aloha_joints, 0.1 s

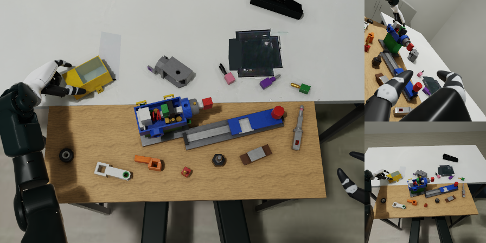R joints 9 -32 -25 -20 -6 -19 7, 336 -301 231, 56 83 -5, 68 -42 60, 35, tips 9 69 189, 24 123 187, 7 87 132, -14 98 127, -34 112 121. L joints -50 27 12 38 54 7 -49, 591 338 51, 25 -68 -69, 83 52 -20, 85, tips 6 76 194, -5 161 193, 15 94 146, 37 102 140, 57 114 131. Camera 180 39 1017, 29 0 -96, 1 -100 0
[-0.872, 0.478, 0.218, 0.662, 0.945, 0.125, -0.854, 0.86, 0.006, 0.076, 0.194, -0.005, 0.161, 0.193, 0.015, 0.094, 0.146, 0.037, 0.102, 0.140, 0.057, 0.114, 0.131, 0.152, -0.552, -0.436, -0.353, -0.105, -0.328, 0.114, 0.35, 0.009, 0.069, 0.189, 0.024, 0.123, 0.187, 0.007, 0.087, 0.132, -0.014, 0.098, 0.127, -0.034, 0.112, 0.121]

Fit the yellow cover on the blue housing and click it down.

[-0.872, 0.471, 0.218, 0.675, 0.945, 0.125, -0.848, 0.48, 0.008, 0.084, 0.192, -0.003, 0.154, 0.195, 0.015, 0.094, 0.146, 0.037, 0.102, 0.140, 0.057, 0.114, 0.131, 0.152, -0.552, -0.436, -0.353, -0.105, -0.328, 0.114, 0.42, 0.009, 0.069, 0.188, 0.024, 0.123, 0.187, 0.007, 0.087, 0.132, -0.014, 0.098, 0.127, -0.034, 0.112, 0.121]
